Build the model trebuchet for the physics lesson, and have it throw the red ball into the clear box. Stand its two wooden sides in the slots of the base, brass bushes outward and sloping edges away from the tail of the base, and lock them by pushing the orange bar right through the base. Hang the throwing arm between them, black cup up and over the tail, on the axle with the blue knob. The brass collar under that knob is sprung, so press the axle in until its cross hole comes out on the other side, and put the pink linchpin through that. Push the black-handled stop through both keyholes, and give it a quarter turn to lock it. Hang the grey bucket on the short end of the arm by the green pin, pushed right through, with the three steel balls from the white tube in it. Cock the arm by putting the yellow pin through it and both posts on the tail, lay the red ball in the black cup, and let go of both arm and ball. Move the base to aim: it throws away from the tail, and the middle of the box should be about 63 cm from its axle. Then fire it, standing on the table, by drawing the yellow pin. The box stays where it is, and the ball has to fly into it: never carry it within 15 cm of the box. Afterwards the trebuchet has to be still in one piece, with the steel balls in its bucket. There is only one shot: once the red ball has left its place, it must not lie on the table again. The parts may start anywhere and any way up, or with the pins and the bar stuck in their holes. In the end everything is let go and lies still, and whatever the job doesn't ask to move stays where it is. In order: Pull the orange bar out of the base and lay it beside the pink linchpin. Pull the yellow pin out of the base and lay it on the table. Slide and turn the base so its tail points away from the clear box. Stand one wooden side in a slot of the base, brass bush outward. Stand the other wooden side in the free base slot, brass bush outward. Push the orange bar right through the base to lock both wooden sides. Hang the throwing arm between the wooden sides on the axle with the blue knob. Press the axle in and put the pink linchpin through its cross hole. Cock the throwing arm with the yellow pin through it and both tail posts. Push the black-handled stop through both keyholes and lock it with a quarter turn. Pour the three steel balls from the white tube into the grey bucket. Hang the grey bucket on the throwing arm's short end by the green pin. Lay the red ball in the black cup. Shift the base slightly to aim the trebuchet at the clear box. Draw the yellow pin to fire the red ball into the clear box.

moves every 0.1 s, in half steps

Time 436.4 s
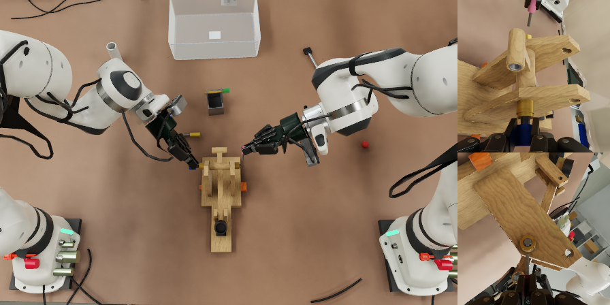C565 R509740362410537475500443418009e614620323 L476751355559553439498425434020e386625335

R496504502 L506502499
R497504504 L506502499
R497504504 L506502499
R498502505 L506502499
R496500506 L506502499
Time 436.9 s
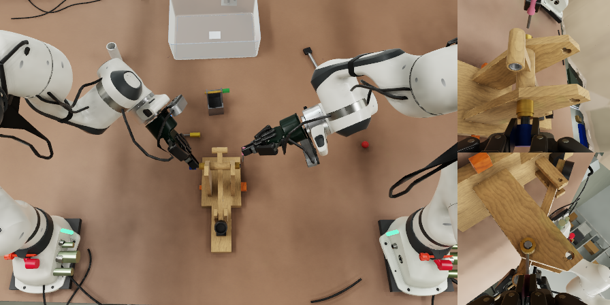C565 R509741362411537475500443418009e614620323 L476751355559552439498425434020e386625335

R496498506 L506500499499498503490
R495498504 L507500497
R497498504 L508500498501500502490
L509500500501504502490
L512502501502504499490
